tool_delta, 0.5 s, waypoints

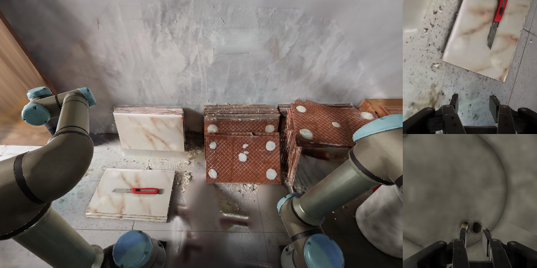R 759 873 309, -30 95 -8, -89 -31 -34, 28. L -615 712 522, 8 96 -28, 26 -29 -92, 49. Camera 930, -2 74 67, 100 3 0

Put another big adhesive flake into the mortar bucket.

R504533319500500500501 L500500500500500500499
